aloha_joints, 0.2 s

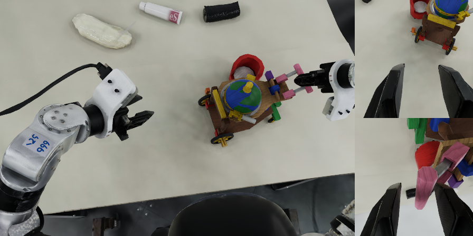R joints -115 -70 111 45 -81 -60 -36, 365 -286 161, 45 24 -86, -13 97 20, 33. L joints -78 76 -23 -12 -74 71 -31, 306 87 236, 42 -69 -59, -85 -52 0, 36. Camera 94 49 686, 37 -5 -93, -13 -99 0
[-1.369, 1.334, -0.398, -0.216, -1.294, 1.235, -0.536, 0.44, -2.002, -1.223, 1.938, 0.782, -1.421, -1.049, -0.635, 0.41]

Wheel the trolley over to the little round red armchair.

[-1.369, 1.334, -0.398, -0.216, -1.294, 1.235, -0.536, 0.46, -2.005, -1.230, 1.931, 0.774, -1.415, -1.048, -0.636, 0.41]
